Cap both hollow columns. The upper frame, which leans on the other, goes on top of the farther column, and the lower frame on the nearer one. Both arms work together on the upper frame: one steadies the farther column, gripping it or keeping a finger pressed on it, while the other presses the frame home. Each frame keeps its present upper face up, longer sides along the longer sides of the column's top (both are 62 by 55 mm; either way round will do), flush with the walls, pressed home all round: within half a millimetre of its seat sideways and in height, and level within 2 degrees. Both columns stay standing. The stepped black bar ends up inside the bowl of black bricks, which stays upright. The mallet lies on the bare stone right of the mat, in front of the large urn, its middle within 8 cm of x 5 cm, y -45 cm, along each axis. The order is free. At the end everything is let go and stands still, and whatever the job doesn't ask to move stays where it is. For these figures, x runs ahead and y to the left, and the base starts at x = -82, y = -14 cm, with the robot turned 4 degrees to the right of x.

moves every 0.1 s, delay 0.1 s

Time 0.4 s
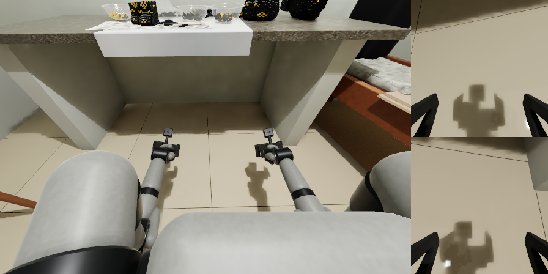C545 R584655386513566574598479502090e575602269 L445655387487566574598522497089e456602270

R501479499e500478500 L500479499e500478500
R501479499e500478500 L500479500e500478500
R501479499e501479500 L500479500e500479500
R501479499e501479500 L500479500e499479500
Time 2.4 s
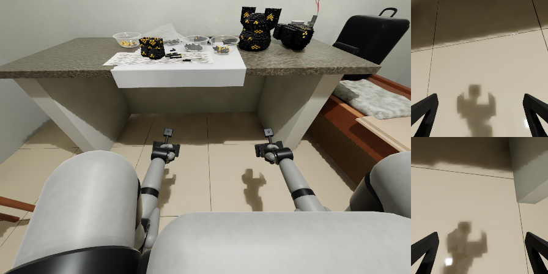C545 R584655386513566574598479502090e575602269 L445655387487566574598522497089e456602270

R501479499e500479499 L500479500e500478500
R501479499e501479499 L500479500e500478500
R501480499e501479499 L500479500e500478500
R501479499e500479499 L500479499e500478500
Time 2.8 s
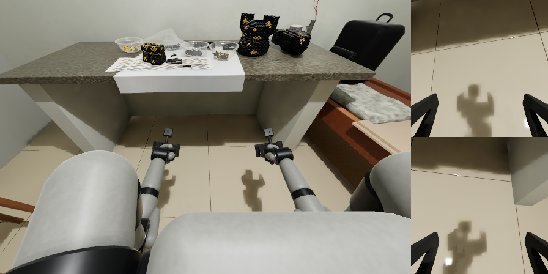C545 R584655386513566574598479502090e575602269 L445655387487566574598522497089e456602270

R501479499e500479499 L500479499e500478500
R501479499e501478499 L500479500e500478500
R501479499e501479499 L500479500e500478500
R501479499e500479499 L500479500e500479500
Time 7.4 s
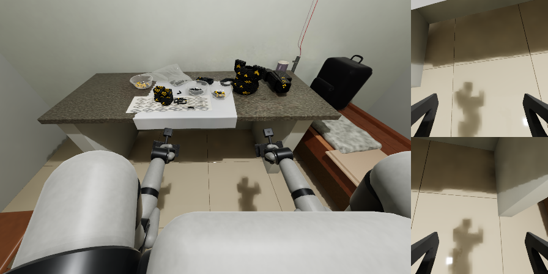C545 R584655386513566574598479502090e575602269 L445655387487566574597522497089e456602270

R500479500e500479500 L501478500e500479500
R500480499e500479500 L501479500e500478500
R500479499e500478500 L500478501e500478500
R500479500e500478500 L500478500e500478500
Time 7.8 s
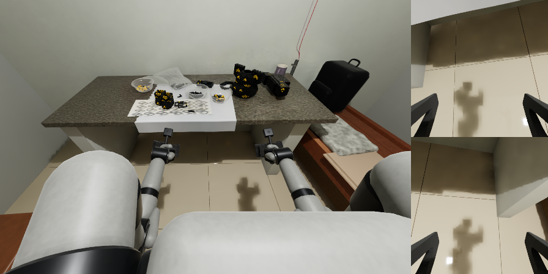C545 R584655386513566574598479502090e575602269 L445655387487566574597522497089e456602270

R500478500e500478500 L500478500e500479500
R500479500e500478500 L500478500e500479500
R500479500e500478500 L500478500e500479500
R500479500e500478500 L500478500e500478500
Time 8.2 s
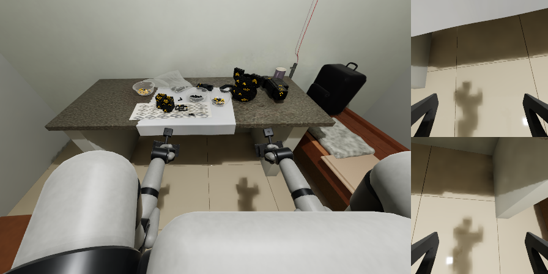C545 R584655386513566574598479502090e575602269 L445655387487566574597522497089e456602270

R500479499e500478500 L501478500e500478500
R500479500e500479500 L501479500e500478500
R500479500e500479500 L500479500e500479500
R500479500e500479500 L500479500e500479500
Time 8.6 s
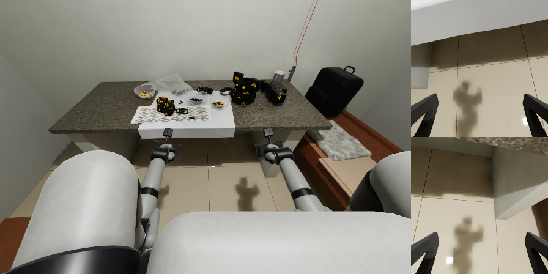C545 R584655386513566574598479502090e575602269 L445655387487566574597522497089e456602270

R500479500e500478500 L500478500e500478500
R500479500e500478500 L500478500e500478500
R500479500e500478500 L501479500e500478500
R500479500e500478500 L501479500e500479500
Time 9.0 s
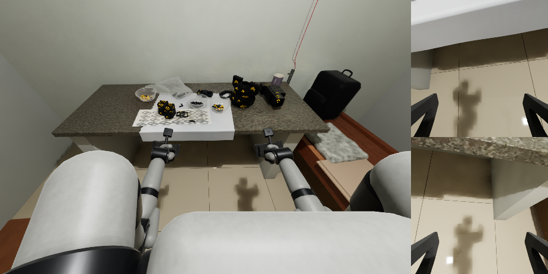C545 R584655386513566574598479502090e575602269 L445655387487566574597522497089e456602270

R500479500e500479500 L500478500e500479500
R500479499e500479499 L500478500e500479500
R500483499e500482500 L500483500e500482500
R500489500e500489500 L500489500e500489500
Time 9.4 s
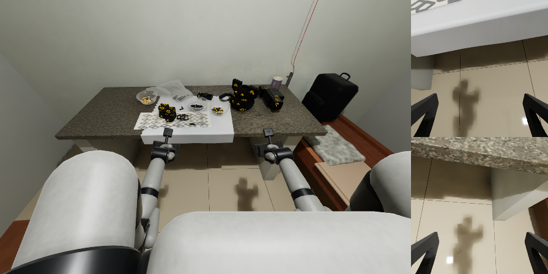C545 R584655387513566574598479502090e575603269 L445655387487566574597522497089e456602270

R500496500e499494500 L500495500e501494500
Re499496500 Le502496500
Re499496500 Le502496500
Re499496500 Le502496500
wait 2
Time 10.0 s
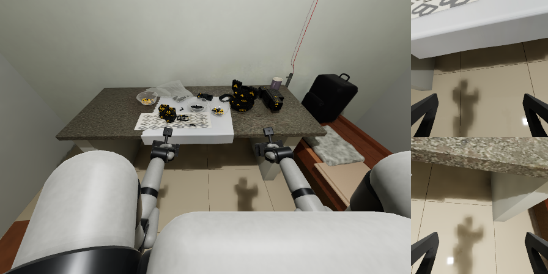C545 R584654387512566574598480502090e575602269 L445654387487566574597522497089e455602270

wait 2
R496499497499497499500 L503498496501504502500
R492498495497494499500 L506497493503508504500
R486495492495489499500 L511498486504515507490
R481494489493485498500 L514499481505520510490
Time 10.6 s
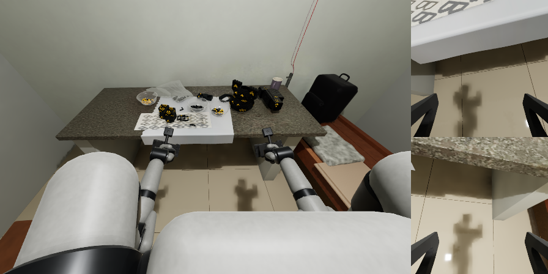C545 R582654385510568573597478508090e578602268 L447652386490563577596526491087e452602266

R476492486492480497500 L516497476508525513484
R473492483490477496500 L518495473509528515489
R472488483489475496494 L521497469508530516484
R471487482489475495494 L521496469508531516490
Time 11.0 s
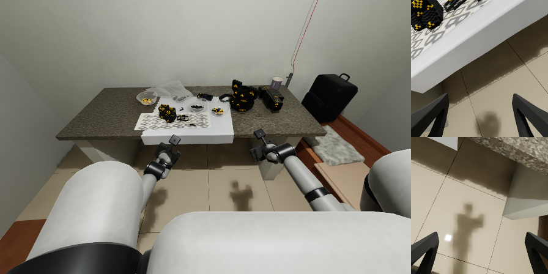C545 R569652377490579561587478543087e590595268 L456649376512552585578548460061e439598254

R471486482489474495494 L521495470509531516484
R470486482489474495500 L522495470509531516489
R474485484490474494500 L523496469508532516484
R473484484490474495500 L522495469509532516490
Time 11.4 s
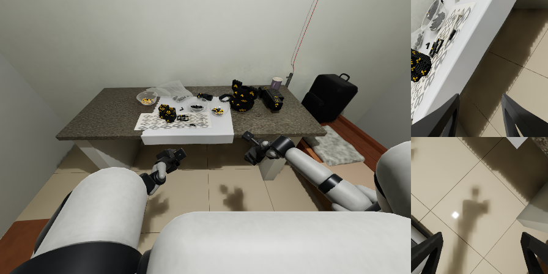C545 R556649368477588542567483573081e598585273 L464646367534546582547567443041e428591249

R472484485490474495495 L522494470509531516484
R471483486490474495495 L523495470509530516489
R472485487490475495495 L523493471509531515484
R473485488491476496500 L521489474510531515490
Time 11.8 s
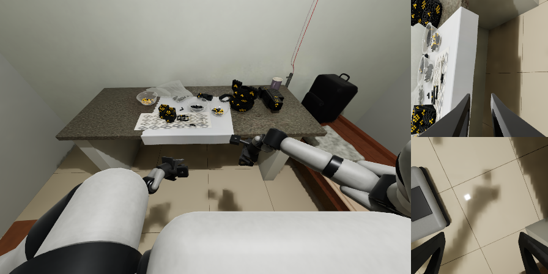C545 R544645359472595516534494594076e601572283 L474645354557547567503580440019e421582249

R475486491493480497500 L517489479510526513491
R477488492494483498500 L516491481508523511500
R484491495495487498500 L512495484505517508493
R487493496496491499500 L508495489504512506500
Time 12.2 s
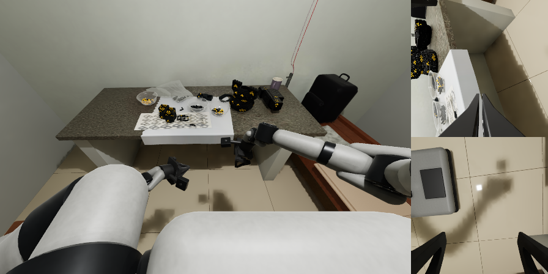C545 R535642354475597497508505600074e598565290 L481642345569552550470584455001e417577252

R493495499499495499500 L504497494502507503500
R496497500 L503498496501503500500
L501500498
R499498500
